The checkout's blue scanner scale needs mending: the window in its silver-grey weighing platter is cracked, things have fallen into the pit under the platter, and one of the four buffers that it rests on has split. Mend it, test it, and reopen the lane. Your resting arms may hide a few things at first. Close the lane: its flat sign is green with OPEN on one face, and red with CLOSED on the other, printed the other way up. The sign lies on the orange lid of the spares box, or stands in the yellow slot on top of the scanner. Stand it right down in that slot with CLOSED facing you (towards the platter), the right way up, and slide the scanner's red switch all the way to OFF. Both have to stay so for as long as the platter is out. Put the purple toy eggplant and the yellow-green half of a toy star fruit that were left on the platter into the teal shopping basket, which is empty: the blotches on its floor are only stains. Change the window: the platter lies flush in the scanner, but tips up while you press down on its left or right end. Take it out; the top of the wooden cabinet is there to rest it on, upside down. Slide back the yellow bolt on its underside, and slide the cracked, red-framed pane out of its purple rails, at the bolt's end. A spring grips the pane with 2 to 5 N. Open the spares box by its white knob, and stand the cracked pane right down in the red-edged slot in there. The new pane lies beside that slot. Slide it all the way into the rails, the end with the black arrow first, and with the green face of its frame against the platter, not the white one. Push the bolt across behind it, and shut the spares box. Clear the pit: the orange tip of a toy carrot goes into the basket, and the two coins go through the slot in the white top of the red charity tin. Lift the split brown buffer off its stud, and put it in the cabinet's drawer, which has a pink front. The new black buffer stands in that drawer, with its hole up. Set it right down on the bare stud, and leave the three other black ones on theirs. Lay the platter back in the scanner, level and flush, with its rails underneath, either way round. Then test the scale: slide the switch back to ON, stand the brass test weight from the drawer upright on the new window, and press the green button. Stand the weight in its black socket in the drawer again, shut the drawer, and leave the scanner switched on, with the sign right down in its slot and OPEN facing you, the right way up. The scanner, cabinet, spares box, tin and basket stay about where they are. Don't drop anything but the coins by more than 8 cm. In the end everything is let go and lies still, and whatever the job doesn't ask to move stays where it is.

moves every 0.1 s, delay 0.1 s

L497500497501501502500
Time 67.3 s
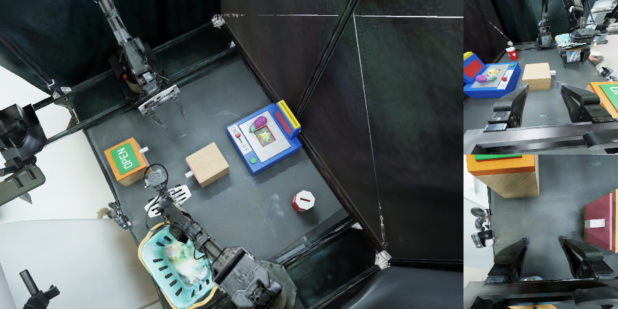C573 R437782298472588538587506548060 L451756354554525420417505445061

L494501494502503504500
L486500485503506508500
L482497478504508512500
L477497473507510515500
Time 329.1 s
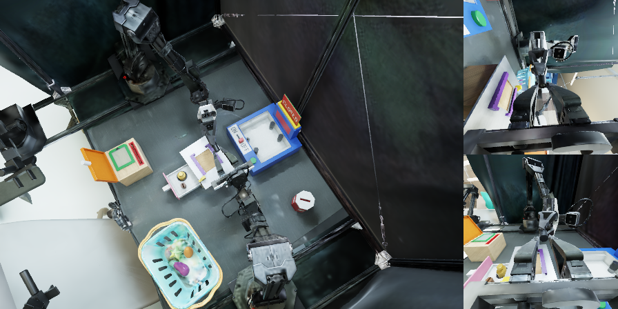C573 R484751332450490586587499550018 L484749334532500405499400500018

R500500500500500500494
R500499500500500500504
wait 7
L500500500500499500516
L501499500500499500516
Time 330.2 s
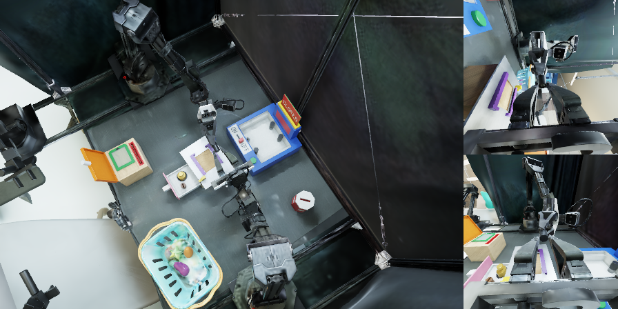C573 R484751332450491586587499550018 L484749334532500405499400500023

L500500500500500500511
L498501499
hold
hold
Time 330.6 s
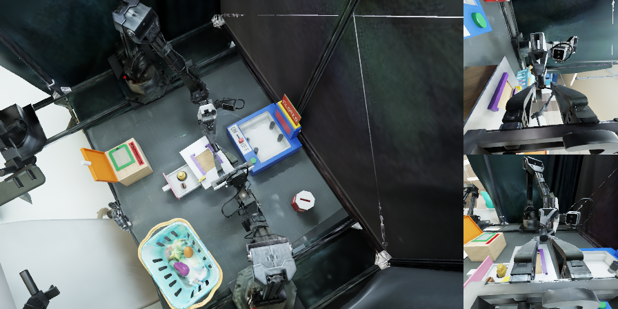C573 R484751331450491586587499550018 L484749334533500405499400500033

hold
L498501502
L497501505
L493500518
L491499529501499499500
R501501501500501498500 L487499530505497497500
R502500502500502495500 L483501525508495494500
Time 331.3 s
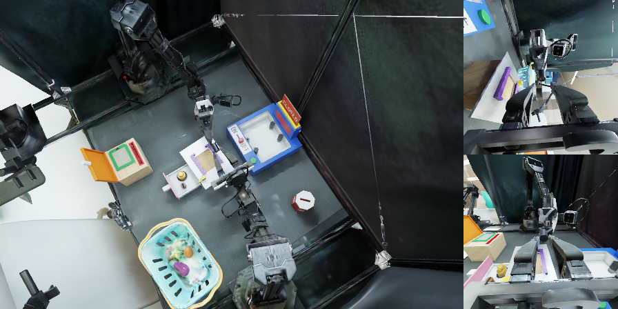C573 R484751331450491586587499550018 L481749339532501405499400499033

R505500504500504489500 L477504510513495490500
R508501507499506484500 L475506500516495489500
R509502508498506480500 L471506491517497488500
R509502509497506479500 L469507488517498487500
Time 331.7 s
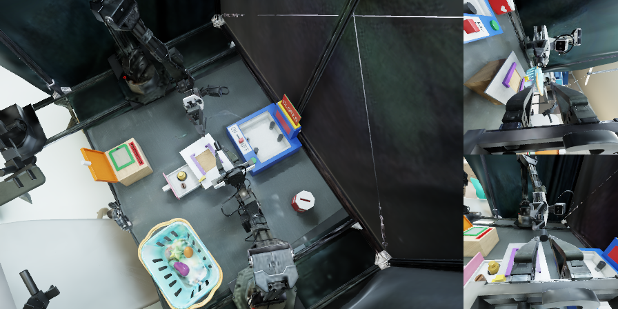C573 R486751333454498589588487545018 L473750343538510408486402483033

R510503509497506479500 L468508488518500487500
R510503510496505479500 L467509488518501489500
R509502510495504479500 L466510488519503490500
R509502510495504479500 L465511488519505491500
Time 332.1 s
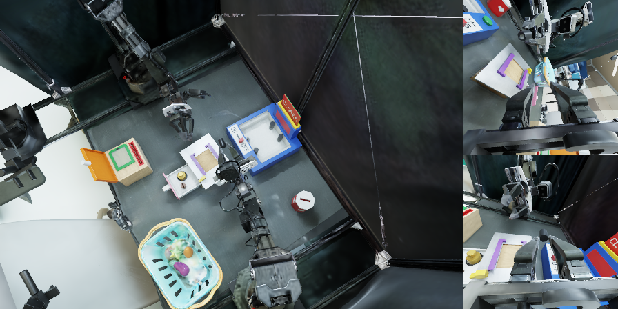C573 R490753337463515591583462540018 L459751337541524412467414461033

R510503510494503479500 L465512488519507493495
R510504510493503479500 L466511488519508494495
R510503511492502480500 L468508486519510494490
R510503510491501480500 L470505485518510495490
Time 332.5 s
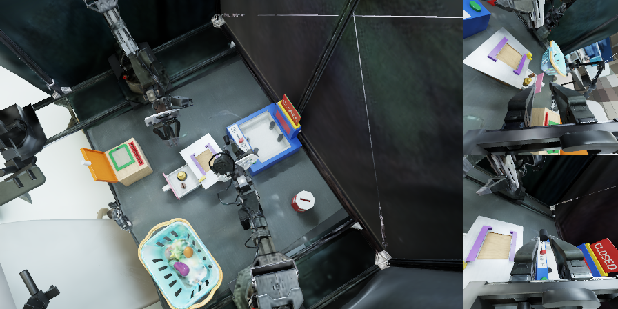C573 R494754339471529591574446541018 L448755334536538415456427448028

R510503510491499480500 L472505486518511495490
R510502511491498481500 L472505486518511495490
R510503511490497481500 L473504486518512495491
R511504510489497480500 L473505486518512494493
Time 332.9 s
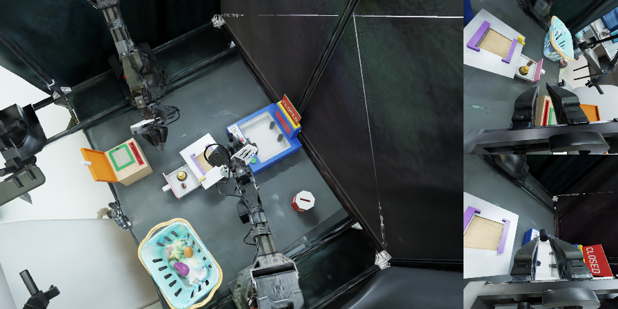C573 R497755342478545587558435548018 L437758331527555421444442441013

R512506511488497480500 L473506486519512495494
R511509511487495481500 L474507486519512495495
R509511510485495485500 L474507487519512497495
R509511510485496487500 L473507487519511499500
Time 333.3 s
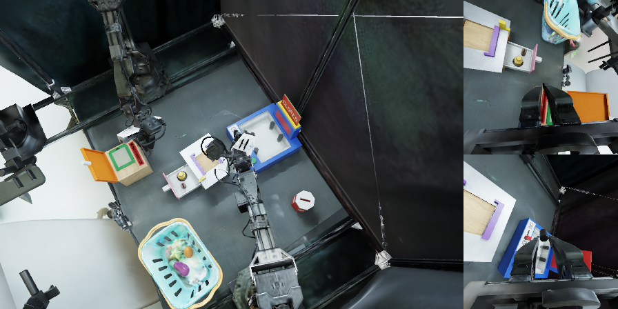C573 R502756346488562577535429562018 L426761327519572433430462440000

R511512510484495486500 L473507487519511502500
R514512510484495485500 L473508487520511503500
R514512510483494486500 L474507487519510505505
R514513510482493487500 L475508488519510506500
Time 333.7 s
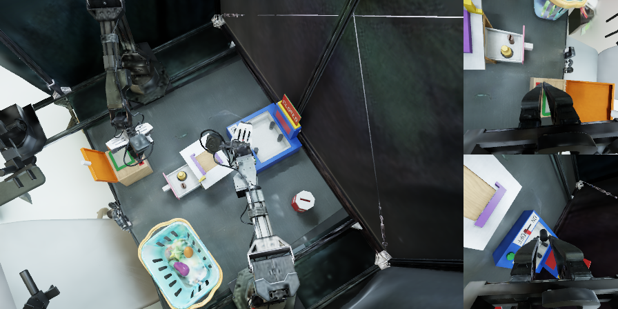C573 R505759348495577564517438576018 L416764324509586450422475443000

R514512510482491489500 L475509488518511508500
R514513509482491491500 L476509489518511508500
R513512508482490493500 L479511490517510509500
R512513507482489494500 L482511491516509509500
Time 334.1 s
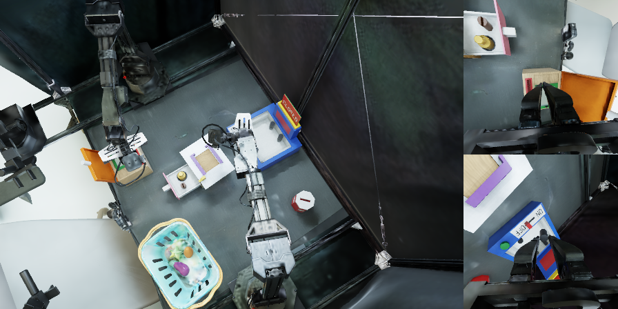C573 R509762351499589546499454589018 L408768322495595470416480450000

R512514506482488495500 L487509492512506508500
R511514506482487496500 L492506494509504506500
R510514505482487498500 L498502495504501503500
R508514504482486499500 L502500496
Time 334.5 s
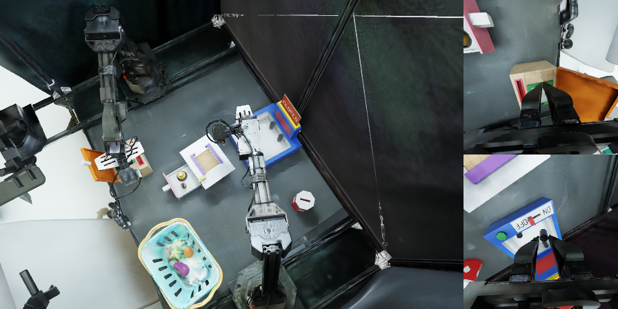C573 R512766353498596526481474595018 L403771321486597483413479454000

R507515502484486500500 L504499496
R506513501486487501500 L504498496
R506509500489490501500 L504498496
R505508500491491502500 L503499497
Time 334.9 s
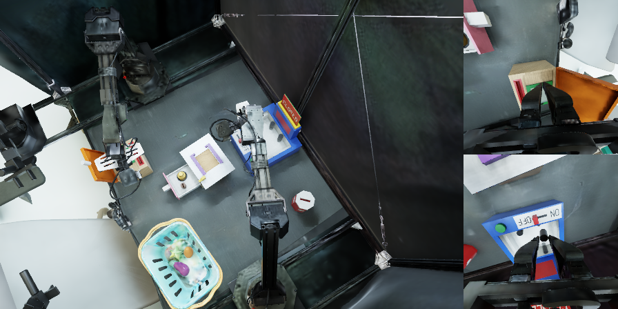C573 R513770354495599511467488594018 L403771321486597483414479454000

R504508499491490502500 L502499497
R504508499491489502500 L501499499
R504507499492491502500 L500500500
R504506499493493502500
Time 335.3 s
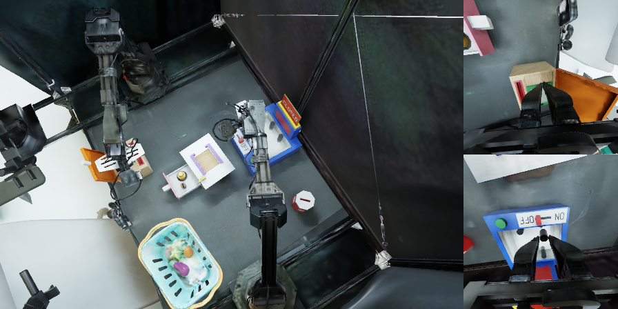C573 R514773354493600499455497589018 L404771320486597482414479454000

R504503499496496501500
R504501499
R503500499
R503500499
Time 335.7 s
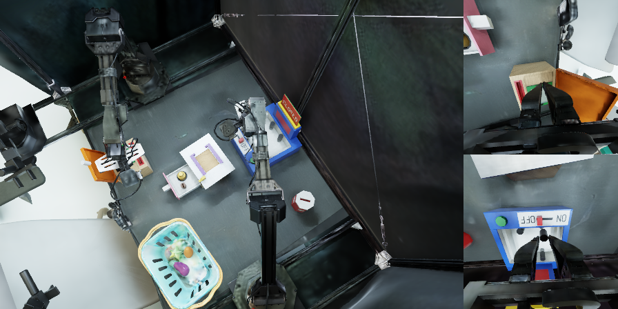C573 R514774354492600496452499588018 L404771320486597482414479453000

R504501498
R503500499
R502500499
hold
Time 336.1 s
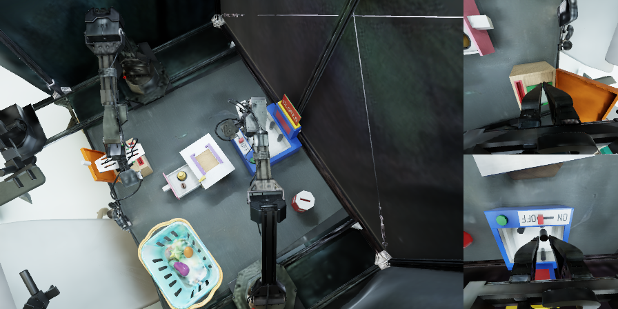C573 R515774354492600496452500588018 L404771320486597482414479453000

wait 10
R500502500
R500503500
R500506500500500501500
R499508500499500502500
R500506501
R501507501
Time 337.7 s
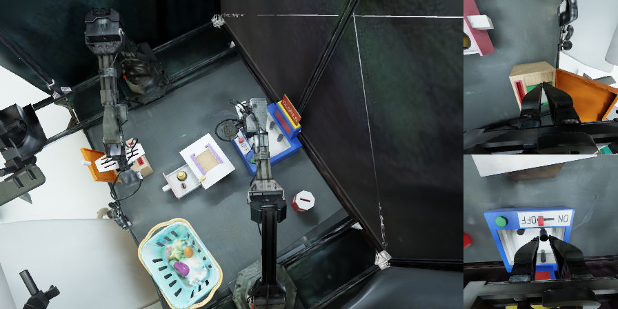C573 R514776354490599495451500587018 L403771320486597482414479453000

R502509501
R502508501500501501500
R502508501
R502507500
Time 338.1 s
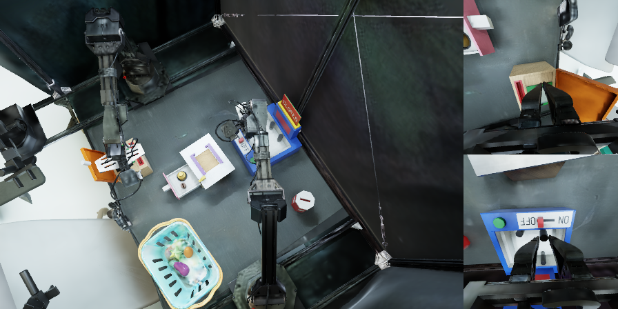C573 R514777354490599495452499588018 L404771320486597482414479453000

R502507500
R502507500
R502508500
R502509500
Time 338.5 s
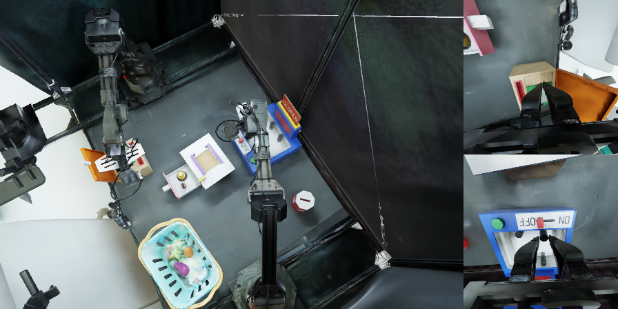C573 R514778354489599495452499588018 L404771320486597482414479453000

R502510500
R502510500
R502511500
R502511500
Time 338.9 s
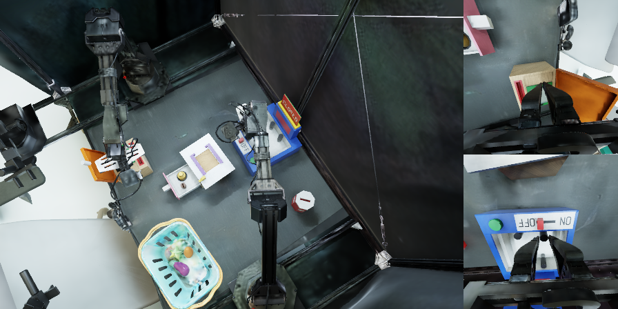C573 R514781354489599495452499588018 L404771320486597482414479453000

R502512500
R500511500
R500510499
R500508500
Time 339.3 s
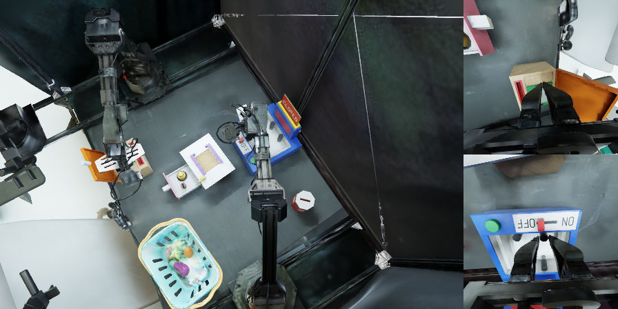C573 R515783354489599495452499588018 L403771320486597482414479453000

R500506500
R500504500
R500504499
R500504500
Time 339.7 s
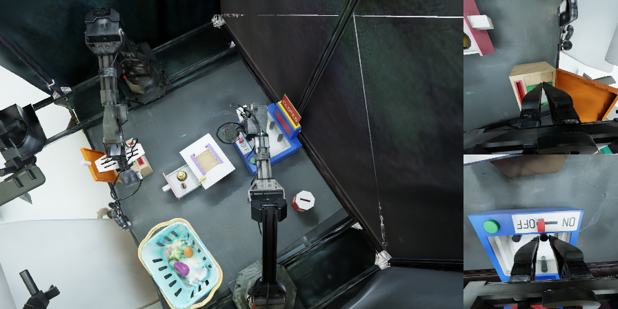C573 R515784354489599495452499588018 L403771320486597482414479453000

R500503500500500500514
R500502500500500500513
R500502500500500500509
hold
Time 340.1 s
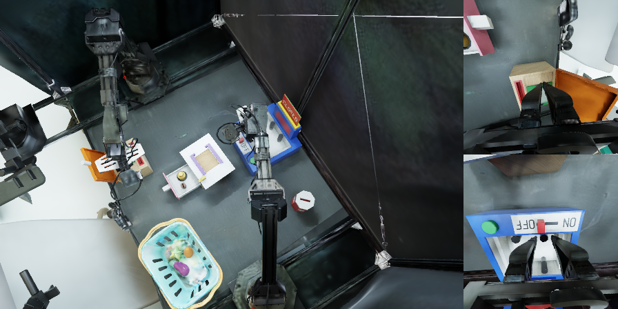C573 R515784354489599495452499588029 L404771320486597482414479453000

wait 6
R500496500 L501503501
R500492500 L501506501
R499482499501500501500 L501510502500498500500
R499471501 L501515505
R495460498508501505500 L501516505
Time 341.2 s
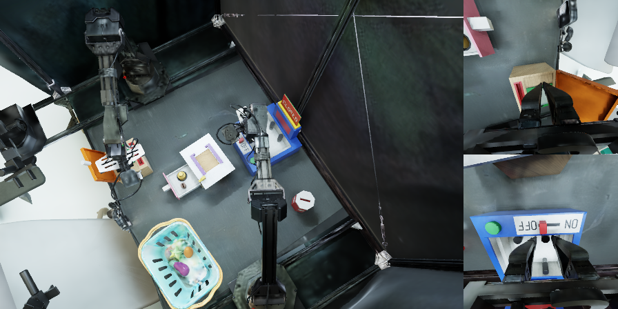C573 R514783353489599492452502588029 L404773320486597481414479453000

R491451495513502508500 L501515505502498501500
R485451488518504510500 L501510505
R482458482518504510500 L501507505
R486470487514503507500 L501505504
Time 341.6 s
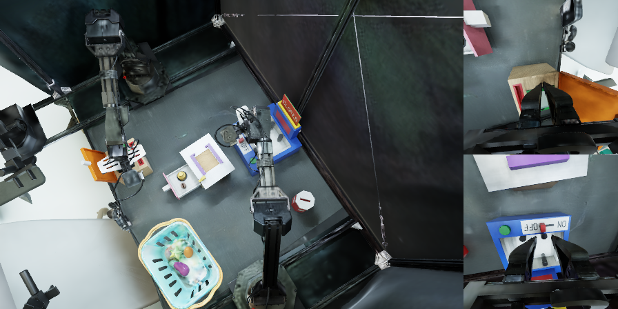C573 R511772350480598505455486588029 L404775320486597481415478452000

R483475484513503507500 L501506504
R478476479515504508500 L501506504
R481477484513504507500 L501506504
R477479482514504507500 L500505504
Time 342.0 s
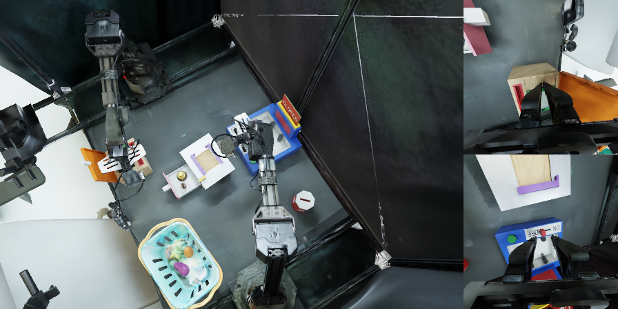C573 R506766344473594522461469587029 L404776321486597481415479452000

R474480478516504508500 L500505504
R479482483514503506500 L499505504
R477483481514503506500 L497504506
R475484477515505507500 L495503509
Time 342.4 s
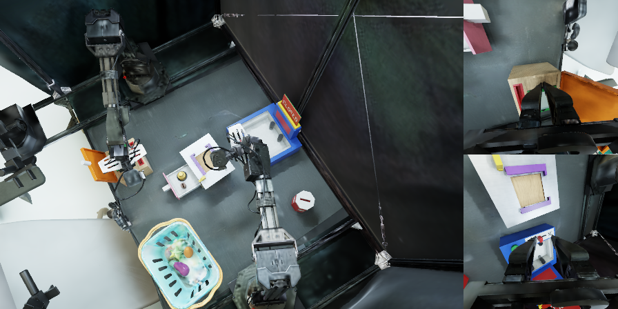C573 R498761336467586538468451581029 L404777321486597481415478451000

R481486482513504505500 L495504510
R478487480513503505500 L493504514
R475487477515504506500 L490504517
R480488482513503505500 L489504516
